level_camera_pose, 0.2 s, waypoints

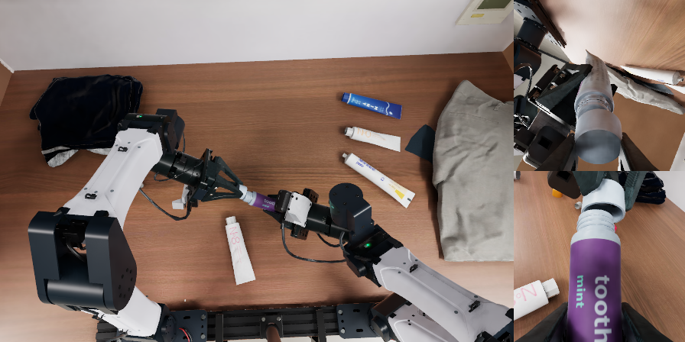R 27 656 176, -85 37 36, 30 -21 93, 30. L -48 615 200, 86 47 -21, -1 43 90, 28. Camera 796, -1 93 36, 100 1 0
R507664294415537536530479593030 L488654300586547479499543590028

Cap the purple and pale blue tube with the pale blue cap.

R507664294415537536530479593011 L490655298586546478498546589016
